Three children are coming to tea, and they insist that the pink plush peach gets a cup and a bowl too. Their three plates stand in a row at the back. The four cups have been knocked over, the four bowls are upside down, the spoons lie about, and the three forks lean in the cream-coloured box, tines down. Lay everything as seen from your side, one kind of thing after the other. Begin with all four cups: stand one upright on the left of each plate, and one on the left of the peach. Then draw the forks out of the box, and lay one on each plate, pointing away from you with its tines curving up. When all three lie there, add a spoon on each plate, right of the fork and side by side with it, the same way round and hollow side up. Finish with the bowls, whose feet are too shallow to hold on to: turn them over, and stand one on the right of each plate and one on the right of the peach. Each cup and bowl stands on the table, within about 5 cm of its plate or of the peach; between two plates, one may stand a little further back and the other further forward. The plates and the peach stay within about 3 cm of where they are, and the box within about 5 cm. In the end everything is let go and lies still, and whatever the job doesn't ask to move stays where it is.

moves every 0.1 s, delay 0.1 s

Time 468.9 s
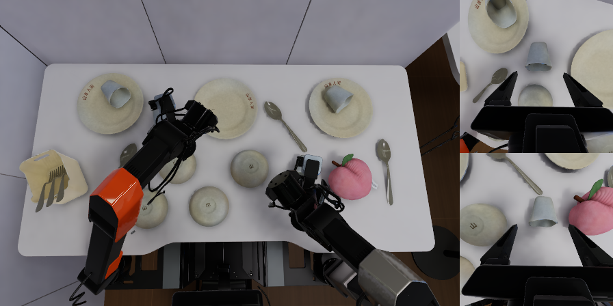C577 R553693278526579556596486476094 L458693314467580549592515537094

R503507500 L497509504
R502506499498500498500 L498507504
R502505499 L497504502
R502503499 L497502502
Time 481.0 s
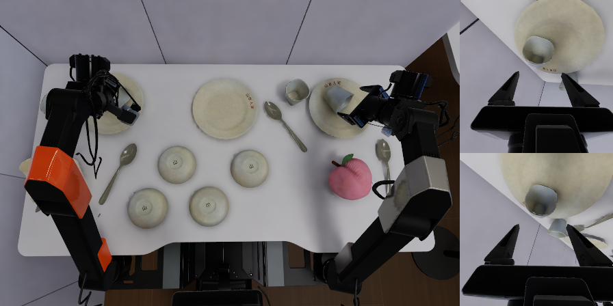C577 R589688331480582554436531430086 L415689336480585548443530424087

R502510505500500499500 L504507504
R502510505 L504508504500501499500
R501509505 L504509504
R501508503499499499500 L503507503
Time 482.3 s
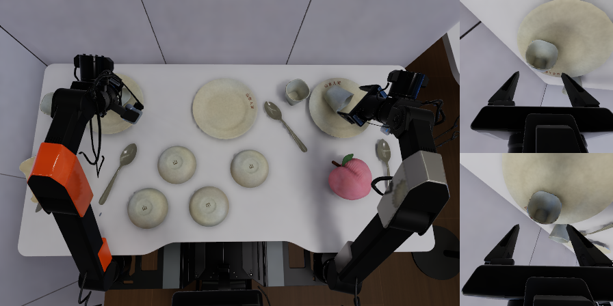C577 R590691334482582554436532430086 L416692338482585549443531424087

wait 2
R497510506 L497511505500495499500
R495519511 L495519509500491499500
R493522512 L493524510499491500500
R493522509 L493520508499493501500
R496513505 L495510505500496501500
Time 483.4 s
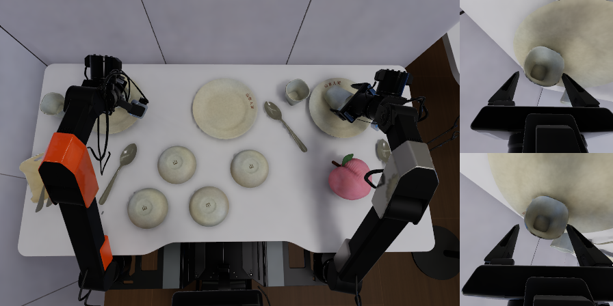C577 R588700340482582555437533430086 L415701343477585547452532418087

R497508505 L495508503
R497507504 L496507503
R497507504 L495508504
R498505503 L495506503
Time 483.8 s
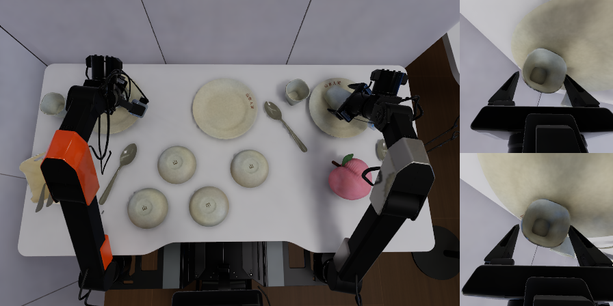C577 R588703341482582554437533430086 L414704344477585547452532418087

R498503502500500501460 L496504501500499500460
R498501501501500501460 L497501500500499500460
R498500501501501501460 L498500499500500500460
R499500500500501501460 L498500500500500500460
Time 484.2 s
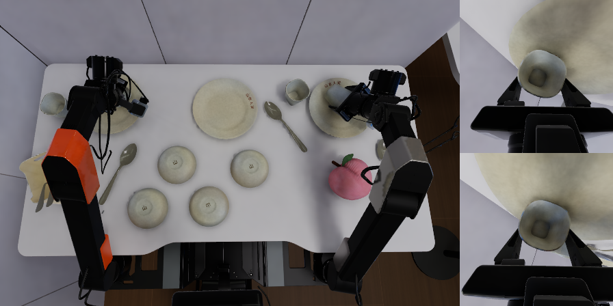C577 R588704342482581555436533430068 L414705344477585547452532418068

R498499499500500501460 L497500500500499500460
R499499500500500500460 L498500500500499500460
hold
hold
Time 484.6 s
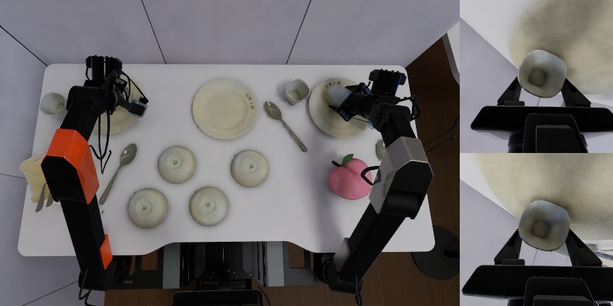C577 R587704342482581555436533430068 L413705344477585547453532418068

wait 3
R498490498499499499490 L501490499501499498490
R497480496498499497490 L503480498501499497490
R493476491496496492490 L509477498504497493490
R491474489496494488490 L514479499507495489490
R487478484495492486490 L518486497506494485490
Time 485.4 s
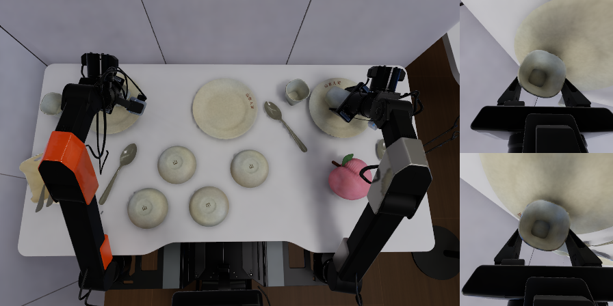C577 R585699337488587547442532425068 L415699343482586548461539417068

R485483481494491485490 L521490497505493483490
R483485479493491485490 L524492499504493483490
R483485478493491484490 L526491502504493482490
R482486477493491484490 L527489505503494482490
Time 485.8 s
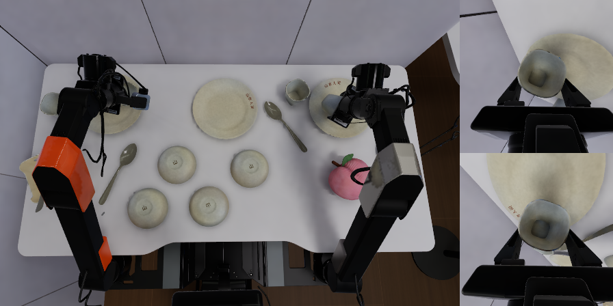C577 R581696329501593537456534417068 L422697342496586551480549415068

R482486476492491484490 L526488506502494482490
R482487475492491484490 L527489507502494482490
R482489475493491485490 L527492506501494482490
R482491474492490485490 L528494506500493482490
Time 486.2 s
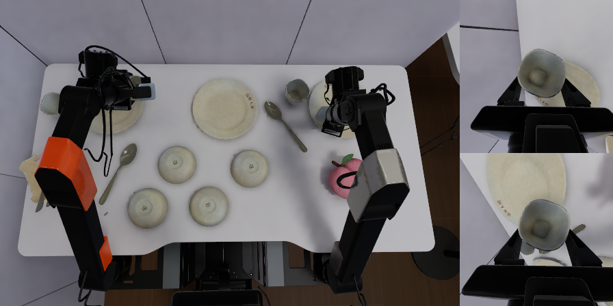C577 R574692318521594526476530408068 L433694344516584552507552415068

R483491472492490484490 L528494506500493482490
R483493472493490484490 L529495505500494482490
R484495470493490484490 L528497504499494482490
R486499466492490484490 L528499503496494483490
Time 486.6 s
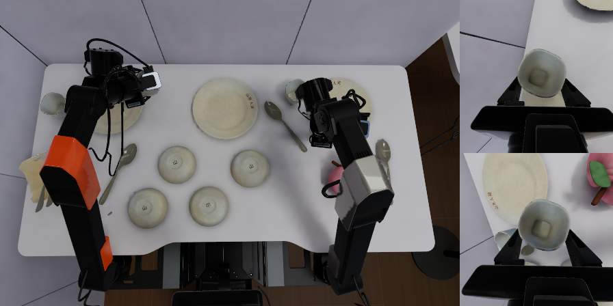C577 R568690307540590520494524403068 L444693346531579553530545416068

R486500465493490484490 L528500503495495483490
R487502464494489484490 L528500503495496482490
R488503464494488484490 L526501503495496482490
R493501477497493490490 L516501502497498490490
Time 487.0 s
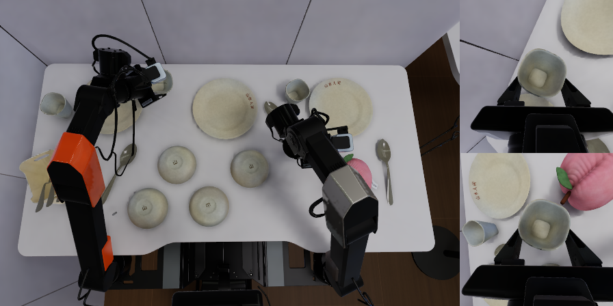C577 R564692295555582517510514402068 L452694347544574550546529416068

R495503478497493490490 L516503501496499491490
R496506473497491487490 L521503500494498486490
R495505477497492491490 L517501500497499490490
R496507482498493492490 L513506499497499492490
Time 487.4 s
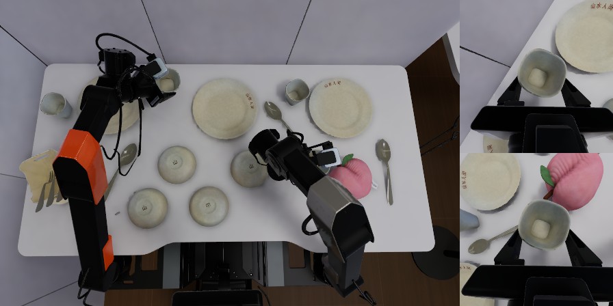C577 R561695284566572519524504403068 L459696347555569547553514416068

R499509486499494492490 L513508499496499491490
R498512483497494493490 L513509499496499492490
R499509488498495495490 L510507498497500495490
R500508494500497497490 L508507498499501497490
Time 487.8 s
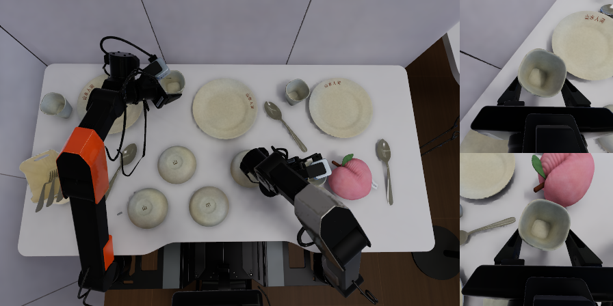C577 R561699279570567523530501405068 L462699347560567544556503417068

R500508497 L506507500
R501507498500499498490 L505507500500501498490
R501507499 L505507499
R501507499 L505506499501500498490
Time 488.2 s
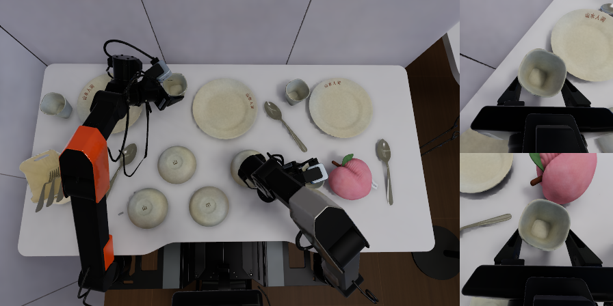C577 R560702278571566524532501405068 L463703347562566543556501417068

R501507499500499498490 L505505499
R501507499 L505505498500501498490
R501505500 L505502499
R501504500 L504501499
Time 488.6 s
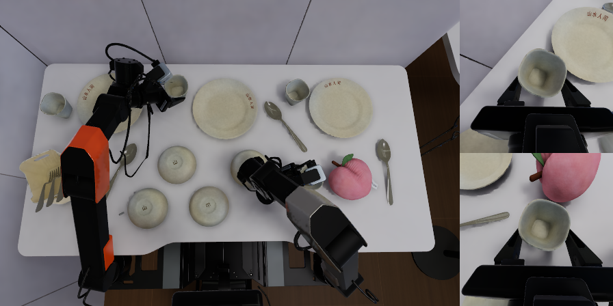C577 R561704278572565526533501406068 L464705347563564544557500418068

R500503500 L503500499
R500503500 L503500499
R500503500 L503501499
R500503500 L503501499
R500503500 L502500499
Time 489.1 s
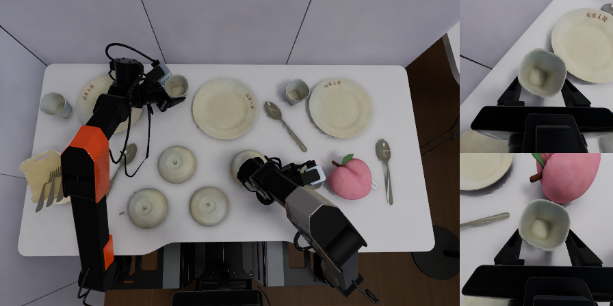C577 R561704278572564526533501406068 L464705347563564544557500418068

R500503500 L502500499
R500503500
R500503500
R500503500
R500503500
R500503500
R500503500500500500526 L500500500500500500527
R500502500500500500526 L500500500500500500527
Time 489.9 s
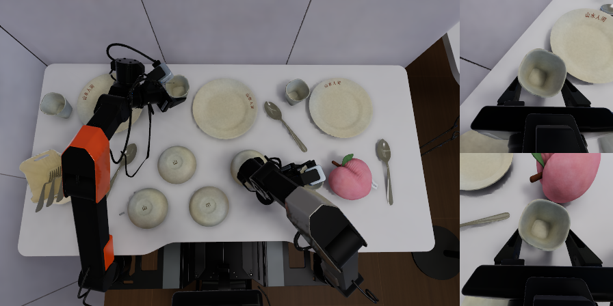C577 R561704278572565526533501406069 L464705347564564543556500417070

R501501500499500500522 L500500500500500500522
R501498500500500500505 L499499500500500500505
R499495499 L496493497
R498493499 L492488495500499501500
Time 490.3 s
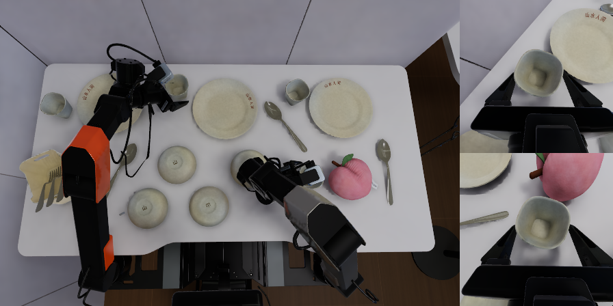C577 R560705277572565525533500406093 L464705347564564543556500417093

R497491499 L483483486498496501500
R496489499 L475482480497493501500
R497492500 L480489486497494501500
R497492500 L481495485497493502460
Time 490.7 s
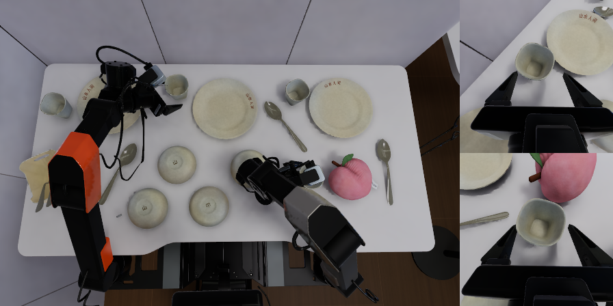C577 R560703277572564525533500406093 L458698340561565545560498420093

R498491499 L476499479495490502460
R497489499 L471497473494489502460
R498492499 L480495485497493501460
R498491499501499502500 L481495484497493501472
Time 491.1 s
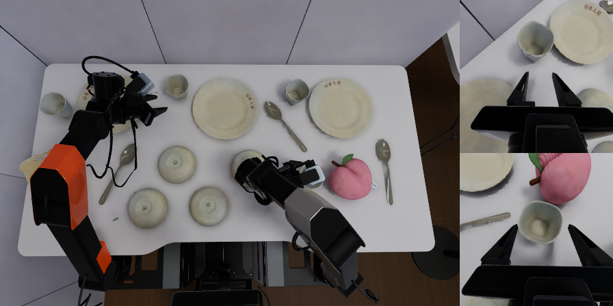C577 R559700277572564525533500406093 L451697332554570547569494428032

R499488499 L476496479495490502488
R498485499502499502500 L471493475494488502500
R499483499502498502500 L471487476495488502500
R501481498502498502500 L472487476494488502500
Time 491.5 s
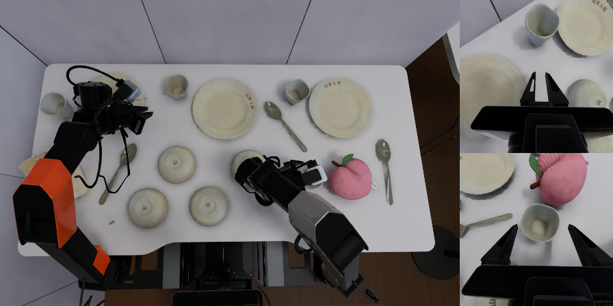C577 R559697276571565526533501406093 L443696325547574548578491437020

R502481498502498502500 L473485477494488502500
R503482500502498503500 L473483478495488502500
R505483501502498503500 L473482478495488502500
R506484501502499502500 L474482479495488502500
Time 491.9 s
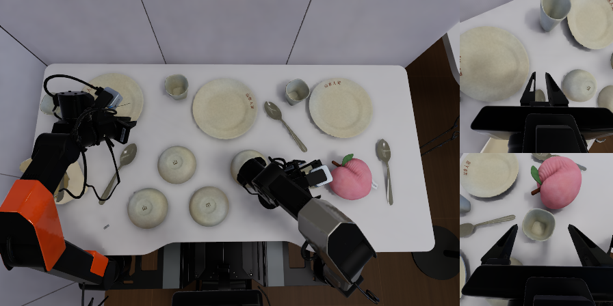C577 R559692276569567528536503407093 L433690316538579548587488452020

R507486501502499502460 L474483478494488502500
R507488501501499502460 L473483478495488502500
R507489501501500502460 L474484479495488502500
R508490503501500501474 L474485478495488502500
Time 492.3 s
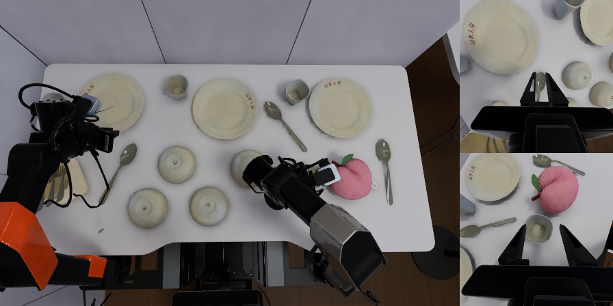C577 R561688276567568529537504407054 L424685306528584546594487468020

R509491504502500501486 L473486477495487502500
R509492504 L474487478496488502500
R511492505501501501500 L474488477496488502500
R514492508 L473490475496487502500
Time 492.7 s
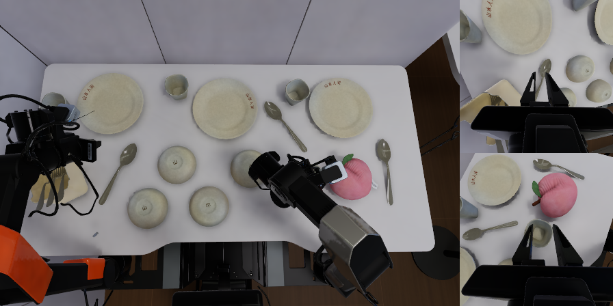C577 R564685277567569529537503407034 L413680296518589543598487486020

R514492508 L475491477496488502500
R515491509501502501500 L474493476496487502500
R516491510500502501500 L472494475496486502500
R515492510500503501500 L475495476496487502500
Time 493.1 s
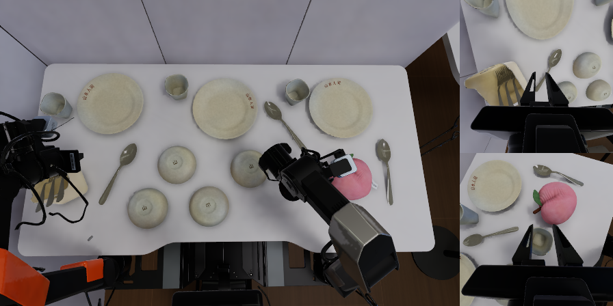C577 R570683281566570527536502407034 L403678286508592539599489504020

R516492510 L475495476495487502500
R517490512500502500500 L473494475494486502500
R515491510 L478494480495488502500
R516492511500503500500 L478493480494488501500
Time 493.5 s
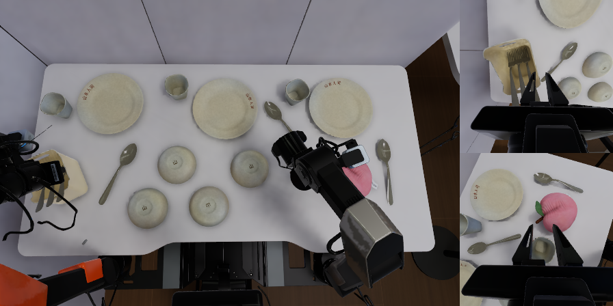C577 R574681284566570526534502406034 L395677278501594533598492520020

R517493512 L476493478492488501500
R514494510499502500500 L480494484493490501500
R513497509 L483497488494491500500
R512498509499502500500 L484498488494491500500
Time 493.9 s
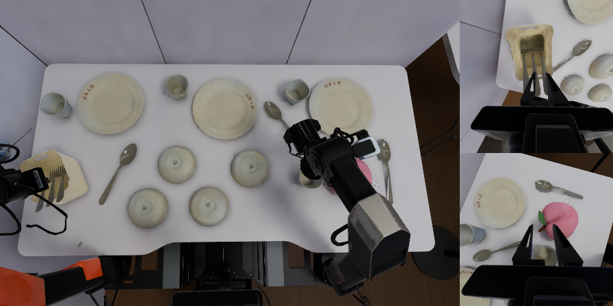C577 R579679288567571524532502405034 L388674271496597524594495534020

R512499508 L484498489494492501500
R509499506 L488499492495494501500
R508501505 L492501495497496500500
R508501505500501500500 L495503497498497500500
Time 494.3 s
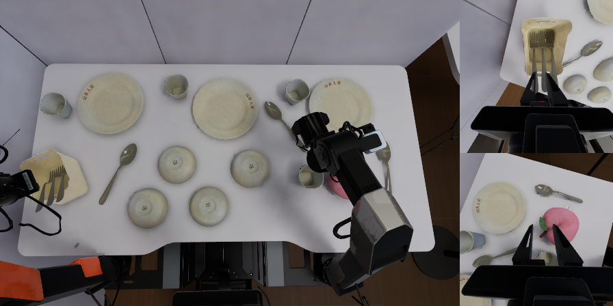C577 R583679291567571522531500405034 L383674267494598517591498542020

R508501505 L496504498
R508501505 L496505498498498500500
R507502505500501500500 L495505497
R507502505 L495505498498498500500
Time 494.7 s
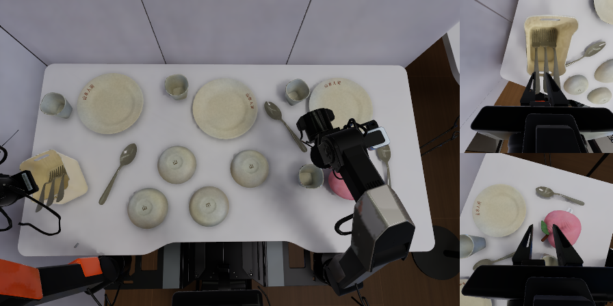C577 R585679293567571521530500405034 L382675266494599515590499544020

R505501503 L496503498
R503500501 L497501499
R502499500 L498500499
hold
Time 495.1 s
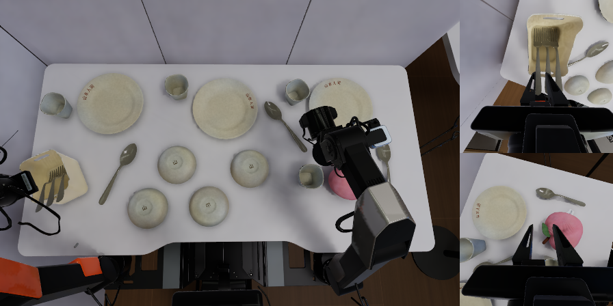C577 R586680294567571521529500404034 L382676266494599513589499545020

hold
R501498500
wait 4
L501505496
L502509492500499500500
L501516494
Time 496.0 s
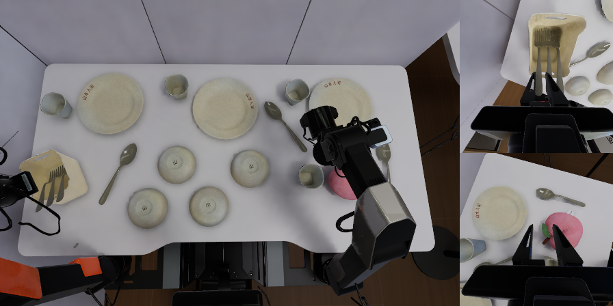C577 R587680294567571521529500404034 L381678265494599513589499546020

L500518499
L500518501
L500514500
L500511500
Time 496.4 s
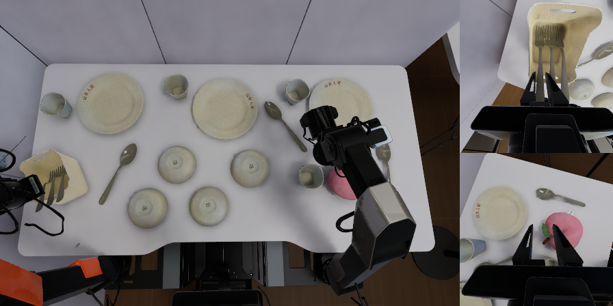C577 R587680294567571521529500404034 L381684265494599513588499547020

L500508500
L500507500
L500507501
L500507501
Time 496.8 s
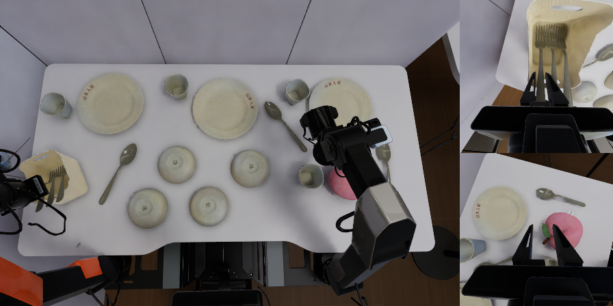C577 R587680294567571521529500404034 L381688265494599513588499547020

L500508500
L501505500
L501502499500500500480
L501500499500500500480
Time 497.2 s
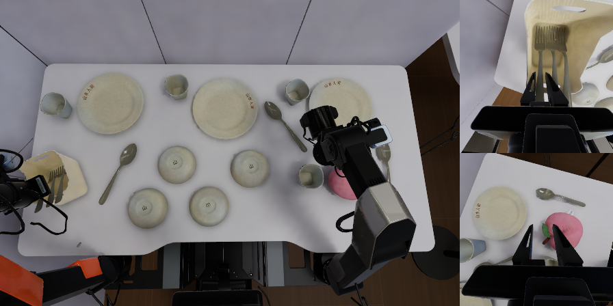C577 R587680294567571521529500404034 L381690265494599513588499547012

L501500499500500500489
L500500500500500500489
L500500500500500500489
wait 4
L501489498502500501490
L502479497503500502490
L503466494509500505490
